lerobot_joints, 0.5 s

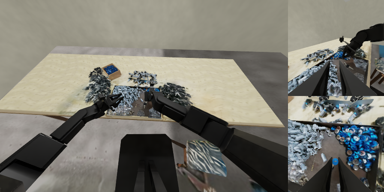R joints -25 13 62 -88 -47 -51 45, 529 -11 55, 46 23 -86, 9 -97 -21, 15. L joints -1 -40 -25 89 24 -32 22, 474 172 160, 59 -80 1, -80 -59 -1, 23. Torso joints 34. Base. Camera 216 24 614, 50 0 -87, -1 -100 0
{"right_j1.pos": -24.6, "right_j2.pos": 12.7, "right_j3.pos": 61.7, "right_j4.pos": -88.3, "right_j5.pos": -47.0, "right_j6.pos": -51.3, "right_j7.pos": 45.5, "right_grip.pos": 15, "left_j1.pos": -1.0, "left_j2.pos": -39.9, "left_j3.pos": -25.3, "left_j4.pos": 88.6, "left_j5.pos": 24.3, "left_j6.pos": -32.2, "left_j7.pos": 22.2, "left_grip.pos": 23, "t1.pos": 34.1, "forward.pos": 0.0, "left.pos": 0.0, "turn_left.pos": 0.0}

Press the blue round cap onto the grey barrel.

{"right_j1.pos": -22.5, "right_j2.pos": 18.1, "right_j3.pos": 49.4, "right_j4.pos": -92.4, "right_j5.pos": -64.0, "right_j6.pos": -34.4, "right_j7.pos": 46.1, "right_grip.pos": 0, "left_j1.pos": -1.2, "left_j2.pos": -38.0, "left_j3.pos": -26.0, "left_j4.pos": 90.2, "left_j5.pos": 23.6, "left_j6.pos": -30.5, "left_j7.pos": 20.1, "left_grip.pos": 25, "t1.pos": 34.1, "forward.pos": 0.0, "left.pos": 0.0, "turn_left.pos": 0.0}
